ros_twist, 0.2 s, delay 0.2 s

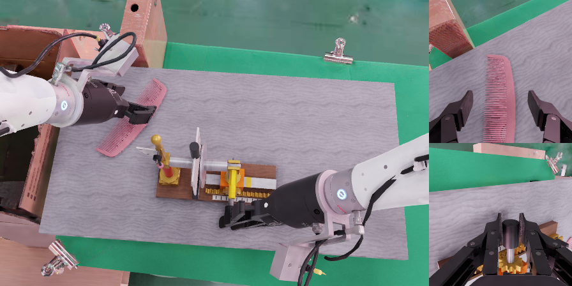R 360 -15 206, -8 58 -81, -2 81 58, 21. L 584 184 223, 44 -25 -86, -48 -88 1, 73. Camera 232 3 990, 34 3 -94, 8 -100 0

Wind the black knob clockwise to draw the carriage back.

right_twist: {linear: {x: 0.000, y: -0.008, z: 0.004}, angular: {x: 0.61, y: 0.02, z: 0.01}}
right_gripper: {position: 0.011}
left_twist: {linear: {x: 0.000, y: 0.000, z: 0.000}, angular: {x: 0.00, y: 0.00, z: 0.00}}
left_gripper: {position: 0.073}
